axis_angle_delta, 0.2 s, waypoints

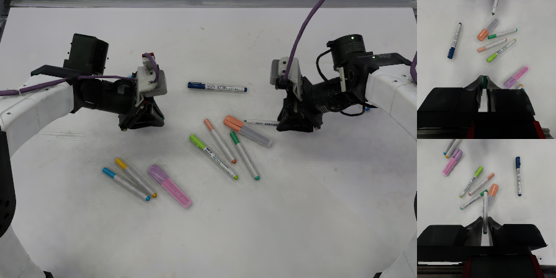R 361 -144 92, 4 76 -64, 99 -12 -9, 11. L 370 113 84, 8 -82 -56, -99 -14 7, 11. Camera 4 1 802, 41 1 -91, 1 -100 -1

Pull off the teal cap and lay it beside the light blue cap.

right position: 0.1 -4.6 -1.4; rotation: -0.06 -0.02 -1.00 9.5; gripper: 0.0
left position: 2.6 3.4 -1.2; rotation: -0.12 -0.11 0.99 7.5; gripper: 0.0
